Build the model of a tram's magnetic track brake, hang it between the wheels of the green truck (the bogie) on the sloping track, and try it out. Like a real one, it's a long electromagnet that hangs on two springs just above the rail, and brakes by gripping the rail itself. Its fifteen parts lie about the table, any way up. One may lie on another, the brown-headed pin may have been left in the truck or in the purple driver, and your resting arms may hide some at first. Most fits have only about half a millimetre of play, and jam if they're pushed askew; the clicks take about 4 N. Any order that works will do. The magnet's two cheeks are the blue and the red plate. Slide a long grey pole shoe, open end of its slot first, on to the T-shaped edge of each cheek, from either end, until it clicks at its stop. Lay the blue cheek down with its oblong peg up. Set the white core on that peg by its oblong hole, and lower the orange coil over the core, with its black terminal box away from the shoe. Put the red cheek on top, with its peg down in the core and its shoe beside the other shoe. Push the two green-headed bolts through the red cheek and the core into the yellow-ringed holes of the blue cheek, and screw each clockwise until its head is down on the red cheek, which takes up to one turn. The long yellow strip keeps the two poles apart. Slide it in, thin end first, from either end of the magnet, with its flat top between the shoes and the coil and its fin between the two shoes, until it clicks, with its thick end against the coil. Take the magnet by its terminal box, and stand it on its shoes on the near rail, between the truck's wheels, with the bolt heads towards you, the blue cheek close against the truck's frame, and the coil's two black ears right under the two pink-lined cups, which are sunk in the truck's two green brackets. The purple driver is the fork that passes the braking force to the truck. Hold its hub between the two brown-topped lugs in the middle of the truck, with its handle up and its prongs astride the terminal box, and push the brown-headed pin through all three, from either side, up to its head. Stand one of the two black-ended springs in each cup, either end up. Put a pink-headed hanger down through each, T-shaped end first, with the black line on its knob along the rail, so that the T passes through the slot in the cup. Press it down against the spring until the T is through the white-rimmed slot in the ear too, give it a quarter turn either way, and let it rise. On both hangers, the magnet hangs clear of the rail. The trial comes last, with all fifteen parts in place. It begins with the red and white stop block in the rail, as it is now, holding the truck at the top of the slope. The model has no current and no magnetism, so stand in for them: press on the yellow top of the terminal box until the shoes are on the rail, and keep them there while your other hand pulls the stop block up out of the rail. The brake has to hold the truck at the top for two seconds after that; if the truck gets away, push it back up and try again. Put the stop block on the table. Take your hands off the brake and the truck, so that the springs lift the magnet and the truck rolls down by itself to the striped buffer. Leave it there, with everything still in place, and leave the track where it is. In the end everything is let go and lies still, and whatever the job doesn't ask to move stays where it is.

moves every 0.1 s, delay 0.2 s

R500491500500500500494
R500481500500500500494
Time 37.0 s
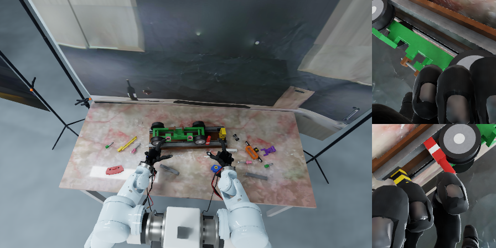C556 R534768388420529553441480422096e576745257 L466779390591527532466500594090e407746269

R504474497501499496472
R508472493501497492474
R516498486501494485492
R521525482501493480500
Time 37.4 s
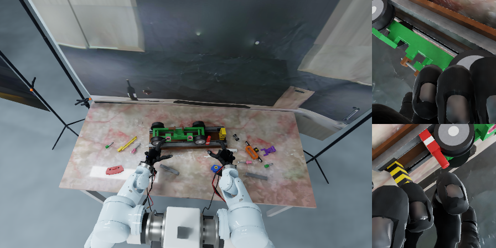C556 R535762388421531553441481422072e578744257 L466779390591527532466500594090e407746269

R523541479500493478500
R523542479500492478500
R523543479499492479500
R522543479499493479500
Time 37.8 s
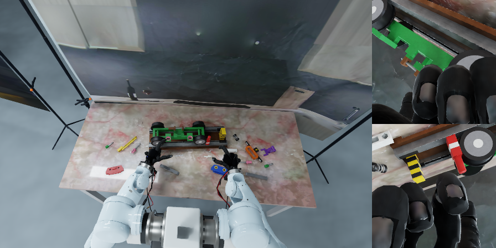C556 R543769380428553545447500415063e590735254 L466779390591527532466500594090e407746269

R521543479500493479500
R521543479500492480500
R518538481499494483500
R515532484499495485500
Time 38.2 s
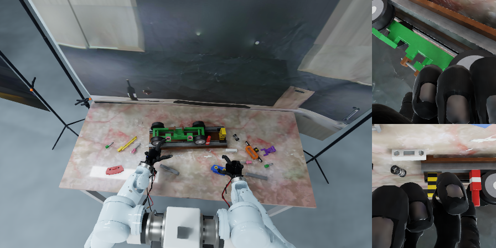C556 R552786372444574538459516410063e596728253 L466779390591527532466500594090e407746269

R511522489500496489500
R509516492500497493500
R504508496500499497500
R501504498
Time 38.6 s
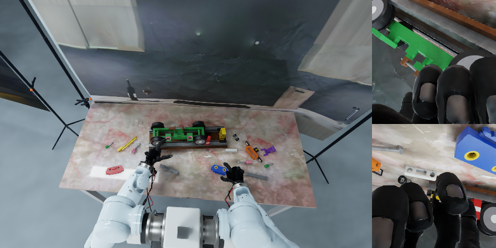C556 R557797366457583534469522407063e599726253 L466779390591527532466500594090e407746269

hold
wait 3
R500503504
R500506507
R499511511
